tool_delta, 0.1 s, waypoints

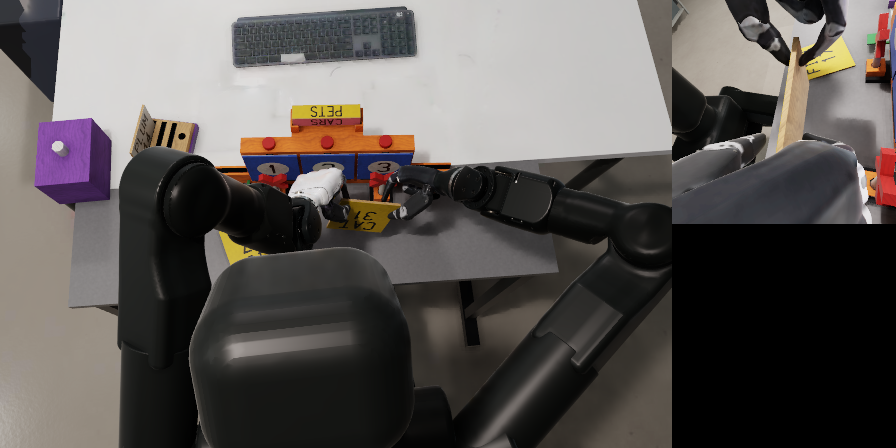R 76 967 340, -69 62 -38, -23 31 92, 31, tips -22 89 167, -23 140 175, -27 102 120, -46 104 116, -64 103 111. L 8 953 341, 49 87 -8, -5 12 99, 4, tips -5 98 162, -4 129 171, 7 100 122, 26 105 118, 44 108 116. Camera 1146, -2 95 31, 100 2 0

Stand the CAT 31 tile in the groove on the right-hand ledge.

R500498475501500499508t500501500i500499500l500500500 L510497502500497501496
